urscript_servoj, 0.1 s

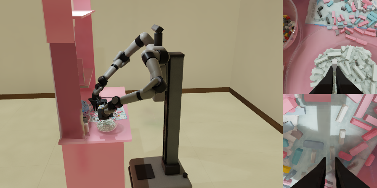R joints -45 30 -72 -75 -23 20 -53, 513 -136 18, 7 1 -100, 94 34 7, 13. L joints -6 65 -28 -111 10 6 -48, 449 176 78, 17 -65 -74, -98 -17 -7, 5. Torso joints 659. Base. Camera 442 1812 850, -15 -93 -34, -99 16 0
servoj([-0.7840, 0.5149, -1.2507, -1.3052, -0.3970, 0.3419, -0.9245]) # right
rq_move(217) # right
servoj([-0.1025, 1.1386, -0.4836, -1.9332, 0.1735, 0.0970, -0.8333]) # left
rq_move(242) # left
set_torso([0.659])
set_base([0.000, 0.000, 0.0000])

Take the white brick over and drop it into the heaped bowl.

servoj([-0.7790, 0.5092, -1.2499, -1.2994, -0.4000, 0.3394, -0.9221]) # right
rq_move(218) # right
servoj([-0.1014, 1.1343, -0.4836, -1.9286, 0.1706, 0.0956, -0.8333]) # left
rq_move(255) # left
set_base([0.000, 0.000, -0.0002])
